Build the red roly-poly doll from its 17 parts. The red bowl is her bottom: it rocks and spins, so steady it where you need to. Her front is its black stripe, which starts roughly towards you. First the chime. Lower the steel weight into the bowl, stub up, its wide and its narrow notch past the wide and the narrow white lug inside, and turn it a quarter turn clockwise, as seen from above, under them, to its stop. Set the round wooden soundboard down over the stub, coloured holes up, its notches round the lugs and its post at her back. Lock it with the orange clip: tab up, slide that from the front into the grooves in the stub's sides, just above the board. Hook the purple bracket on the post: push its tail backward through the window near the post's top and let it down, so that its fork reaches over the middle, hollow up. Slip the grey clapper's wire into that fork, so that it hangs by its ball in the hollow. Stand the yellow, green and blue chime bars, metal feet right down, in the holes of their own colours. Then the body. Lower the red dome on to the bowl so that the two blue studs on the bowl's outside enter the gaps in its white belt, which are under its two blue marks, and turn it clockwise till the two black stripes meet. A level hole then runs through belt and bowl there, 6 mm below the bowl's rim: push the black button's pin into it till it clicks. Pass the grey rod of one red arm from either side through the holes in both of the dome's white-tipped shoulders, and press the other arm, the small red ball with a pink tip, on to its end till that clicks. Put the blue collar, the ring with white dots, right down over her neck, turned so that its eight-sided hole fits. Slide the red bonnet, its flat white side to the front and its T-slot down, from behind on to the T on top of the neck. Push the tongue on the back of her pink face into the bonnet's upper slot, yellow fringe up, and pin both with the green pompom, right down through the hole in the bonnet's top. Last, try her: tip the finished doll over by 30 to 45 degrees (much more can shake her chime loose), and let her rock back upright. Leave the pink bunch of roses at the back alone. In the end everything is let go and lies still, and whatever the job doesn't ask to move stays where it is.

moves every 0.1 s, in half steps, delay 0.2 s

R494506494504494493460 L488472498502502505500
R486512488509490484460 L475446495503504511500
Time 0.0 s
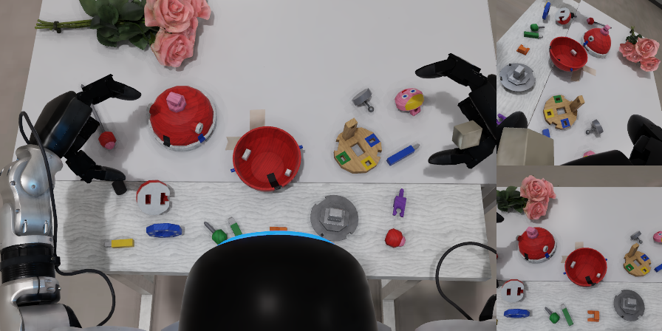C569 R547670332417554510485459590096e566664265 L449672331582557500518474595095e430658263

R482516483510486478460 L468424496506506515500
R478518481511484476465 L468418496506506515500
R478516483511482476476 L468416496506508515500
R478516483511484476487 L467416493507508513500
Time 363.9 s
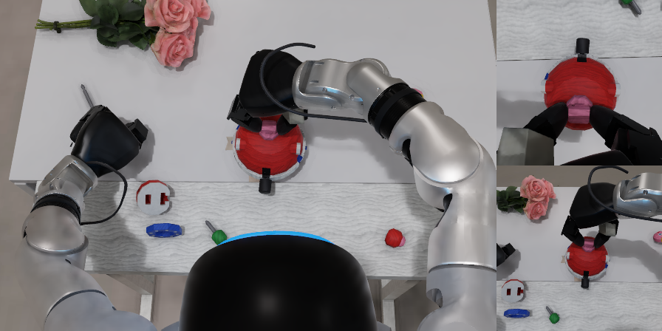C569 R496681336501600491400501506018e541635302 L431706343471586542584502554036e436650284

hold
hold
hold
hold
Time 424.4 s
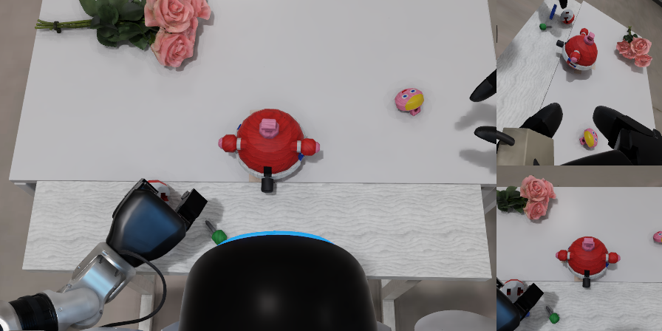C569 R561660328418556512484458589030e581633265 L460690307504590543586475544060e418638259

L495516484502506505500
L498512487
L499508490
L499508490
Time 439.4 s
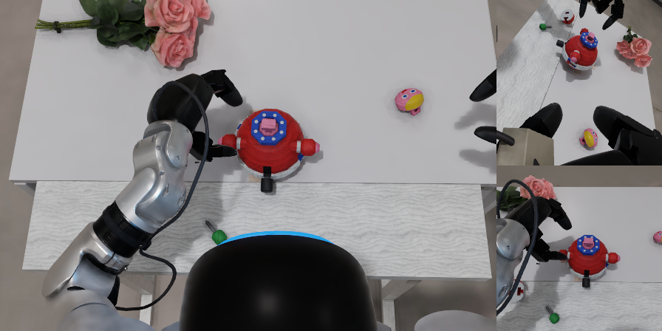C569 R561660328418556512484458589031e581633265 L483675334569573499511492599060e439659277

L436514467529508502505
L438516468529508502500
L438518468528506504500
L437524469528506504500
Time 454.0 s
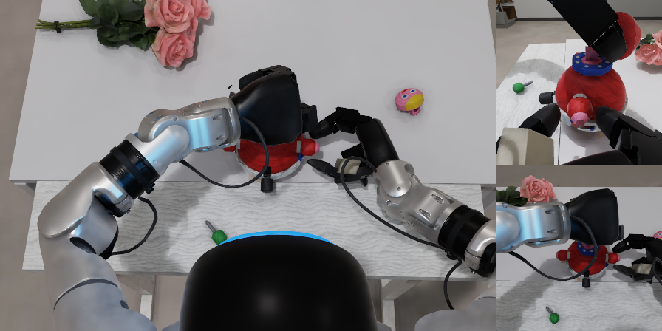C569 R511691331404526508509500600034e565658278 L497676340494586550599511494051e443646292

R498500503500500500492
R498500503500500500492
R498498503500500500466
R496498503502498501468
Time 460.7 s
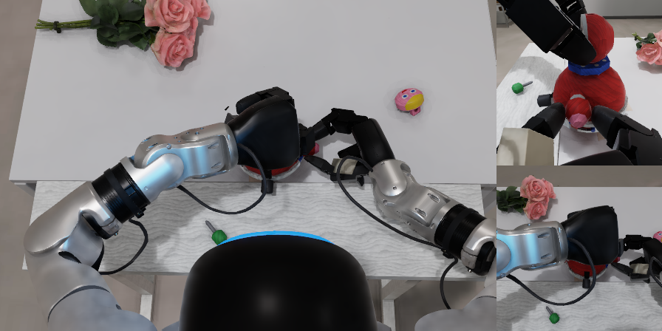C569 R510691331404526508508501600025e565658278 L496677333493585553599512494051e439648288

hold
hold
L496498507
L497498510
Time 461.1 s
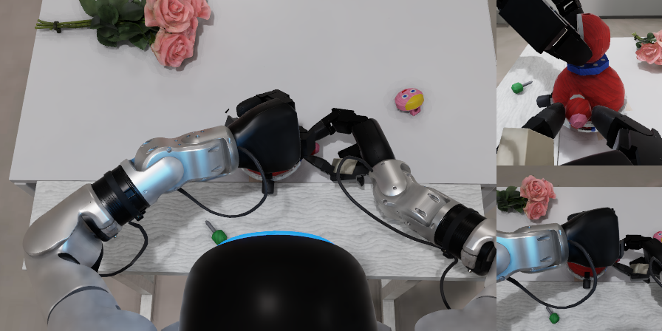C569 R510691331404526508508501600024e565658278 L496677332492585553599512495051e438648287

L497498510
L497498510
L496498507
L496498507
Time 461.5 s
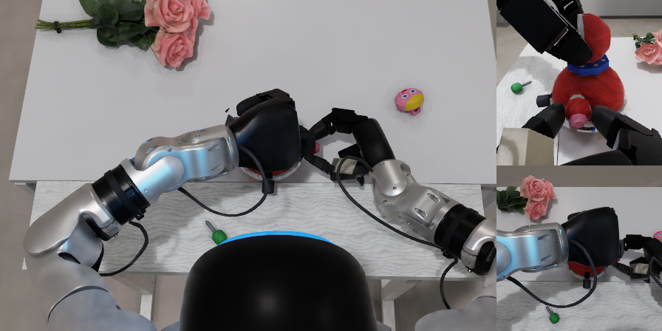C569 R510691331404526508509500600024e565658278 L496677332492585553599512495051e439648287

L496498507
L496498507
L496498507
L497498505
L498498503
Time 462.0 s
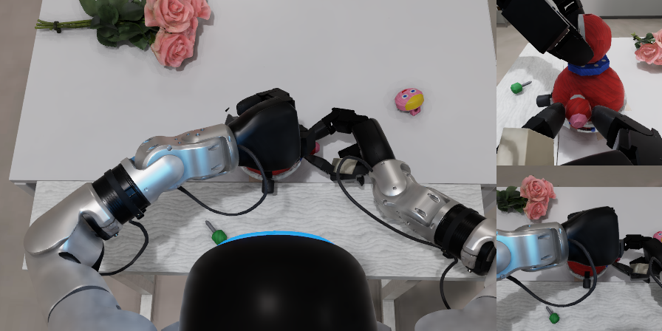C569 R510691331404526508509500600024e565658278 L496677332492585552599512495051e439648287

L498498503
L498498503
hold
R502500501500500500516 L499498502500500500516
R502500501500500500516 L499500502500500500516
R502500501500500500513 L499500502500500500514
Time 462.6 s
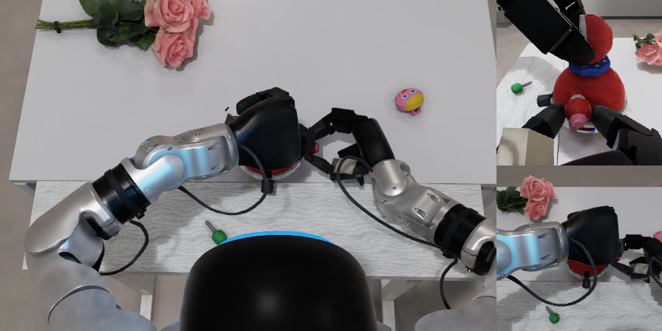C569 R510691331404526508508500600024e565658279 L496677333492585552599512495051e439648288

R502502501501500498509 L500500500500500500509
R509500500501500498507 L499494497500500500507
R516498500500502500506 L499488493500500500506
R522496498500500500506 L501482489500500500505
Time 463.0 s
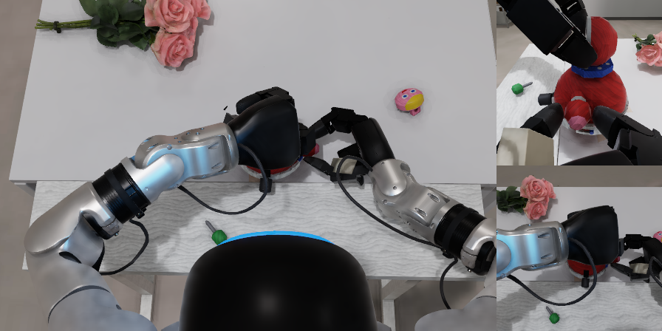C569 R510691331404526508508500600028e565658279 L496677333492585552599512495056e439648288

R520494497500500500505 L503480486
R516496495500500500505 L503484486
R515496494499500502505 L502486488
R516496495499500502505 L501486489
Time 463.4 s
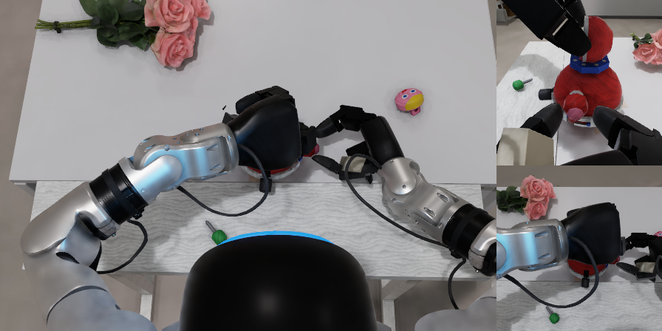C569 R513690331404527508508499600030e566657278 L496674332491584553599513496057e438648287

R518496496499500502505 L501484489
R515498497499500502505 L501486489
R509498496497500501505 L500492491
R506500497498500499505 L501498494
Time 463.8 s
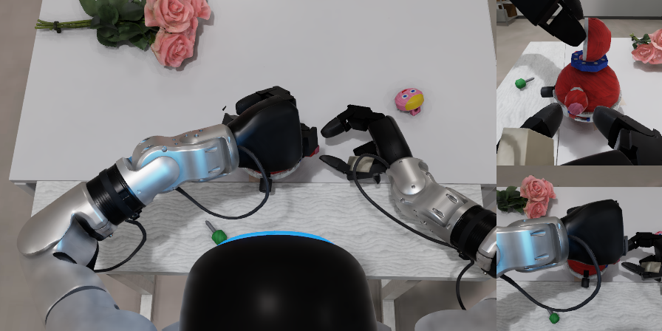C569 R516689331404526508508499600030e568656277 L496672330491584553599512496057e437647287

R504502497498502499505 L500500496
R503502499500502500505
R503502499500502500505
R501502498500500500505
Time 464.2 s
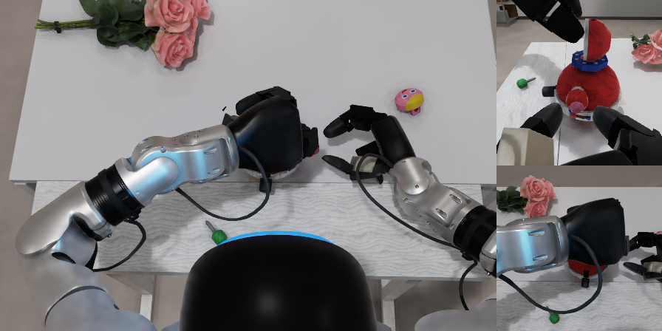C569 R517689331404526508508499600030e568655276 L496671330492584553599513496057e437647287

R501502498500500500505
R501502498500500500505
R501500498500500500505
R502500501500500500505
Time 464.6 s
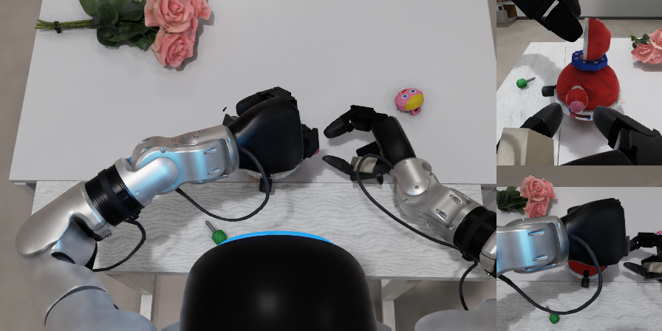C569 R517689331404526508508500600030e568656276 L496671329492584553599512496057e437647287

R500500500500500500505
R500500500500500500505
R500500500500500500505
R506490501494512494526 L499480502494496494500
R512482502491524488526 L499460502486492488500
R522474505487530482522 L498462508478486481481
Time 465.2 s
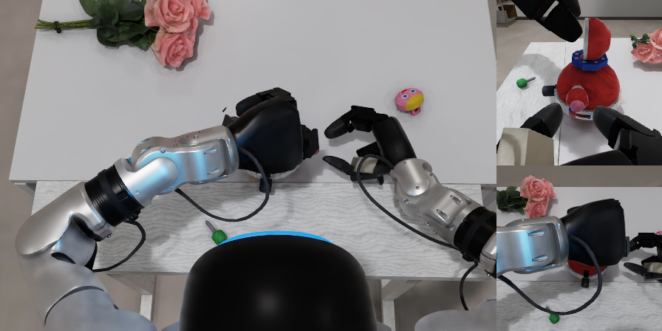C569 R517689331404527509509500600032e569655276 L496671329492585552599512496057e437646287

R525470512487532482514 L498476515474484476481
R540474522487532482510 L498490524471480474460
R551482528487532482508 L498494529471478474460
R564496538487532482507 L500496530471480474465
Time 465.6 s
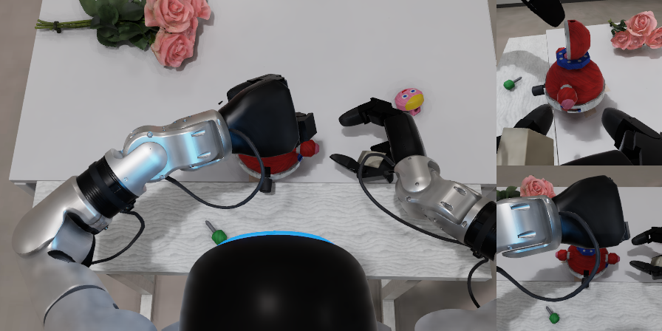C569 R522685333410537523527504596049e572651276 L495666331497591541600502503043e437645288

R570504543487532482506 L499500531472480475480
R556508536492524486505 L500498525480486482493
R556516536492522486505 L499500522482486483500
R558522539492524486505 L501500523480486482500
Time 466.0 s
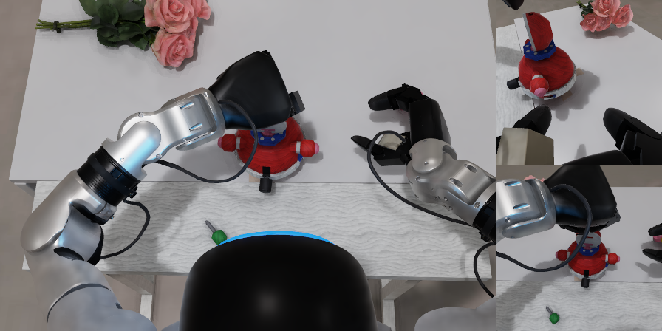C569 R531684339420548535544506590052e572648278 L495667335506597525598490515000e439646289

R555520540493522487500 L502500522482488483500
R557528541492524486500 L501500523481486480500
R559534542490526485500 L500502525479486479500
R551534535492522486500 L502500522482488483500
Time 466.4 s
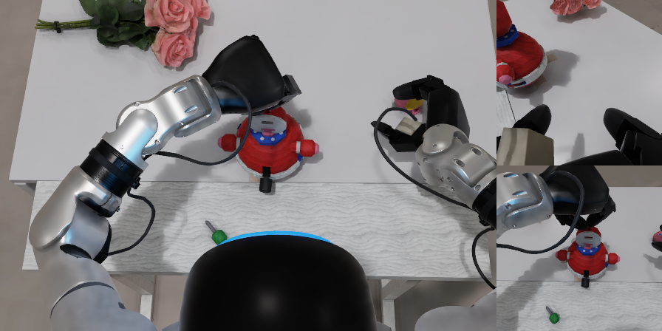C569 R540688345428555543555507583052e570648281 L495668338514598514595483525000e441646290

R552542534492526482500 L500502525480486482500
R548546534490526481500 L501502526479486479500
R537536528494522483500 L502502522482488483500
R532520513496512486500 L502504522480488482500
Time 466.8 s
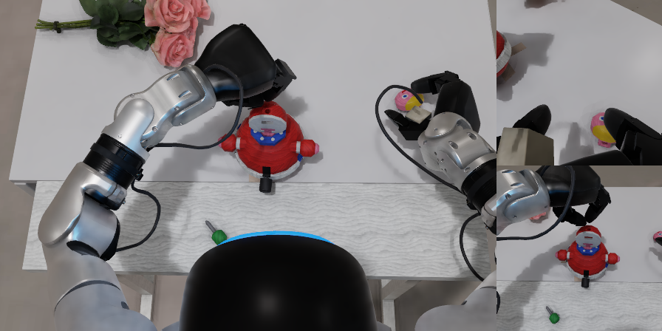C569 R547694351438562549567508574052e566650285 L494669342524597504591477536000e443646292

R516506504498504492500 L502506524478486478500
R505500503 L505508528472482475500
L503510527471480474500
R503498502 L503512523471480474500
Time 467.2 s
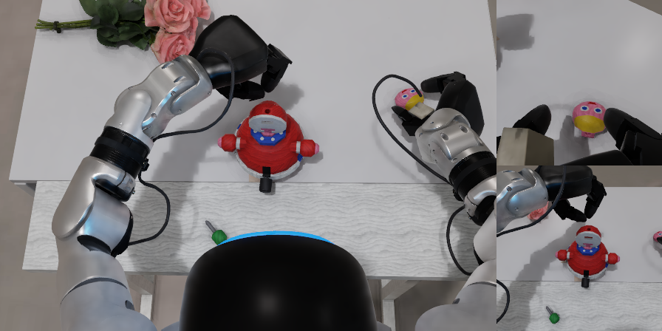C569 R551698354446566552573506568052e561651288 L494670346535594493584472547000e447646293

R503498504 L505514519474482476500
L504508514482488483500
L508508507491494491500
L508508502
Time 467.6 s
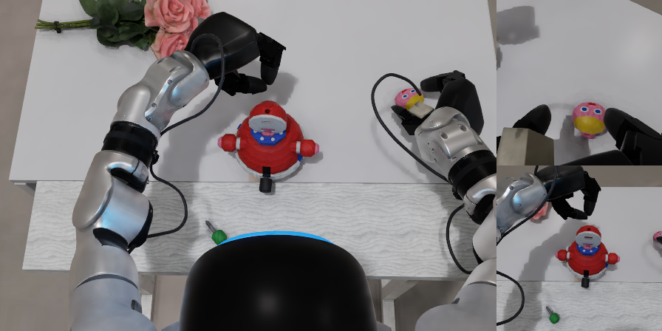C569 R551697354446567552572505569052e561651288 L495673350549585483573470561000e452646295

L514508499
L513512498500502500500
L513512498
L508510498
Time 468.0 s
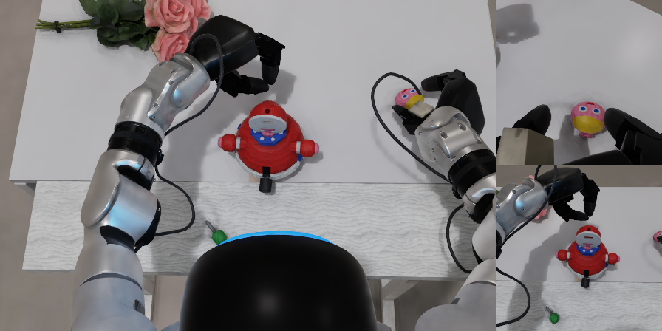C569 R551697354446567551572505569052e561651288 L496675350554582482570469565000e454646296

L505502498
L505498498
L505498498
L504500500
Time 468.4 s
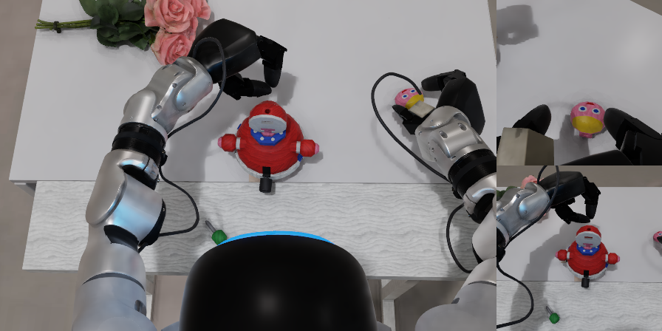C569 R551697354447567551572505569052e561651288 L496676350554582481569469565000e456646296

hold
hold
hold
hold
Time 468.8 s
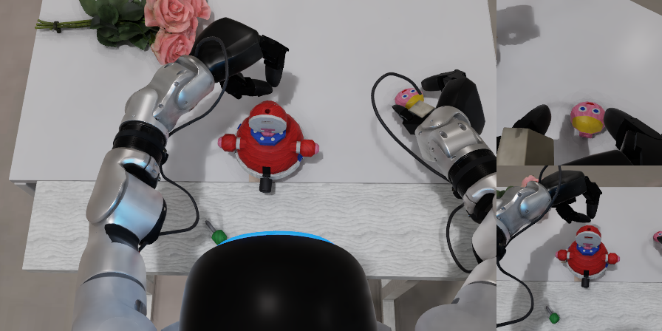C569 R551697354447567551572505569052e561651288 L497676350553583481570470564000e456645296

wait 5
R505512503497512494500
R510524508493522487500
R512522507493522487500
R517518507496518491500
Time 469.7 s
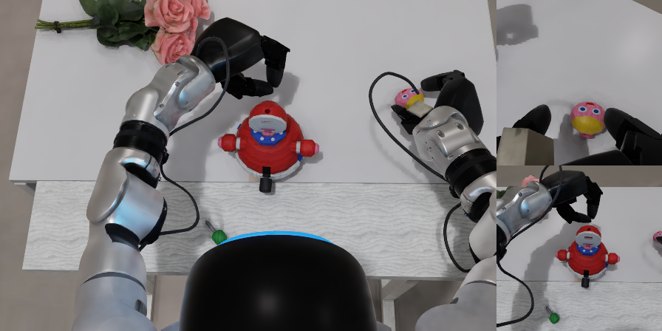C569 R551699355449568552574504567052e560652289 L497676350553583481571469564000e456645296

R514516508497512494500
R504518509497510494500
R505514507497508494500
R505514507497508494500
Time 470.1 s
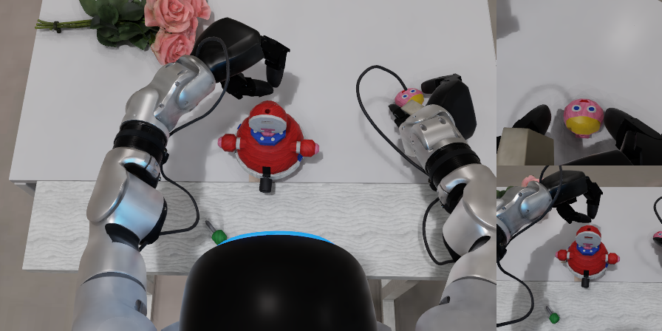C569 R551702356457572555580502560052e553653292 L497676350553583481571469564000e456645296

R504514509498506495500
R502514508498506495500
R512508502499504493500
R519504499499502493500
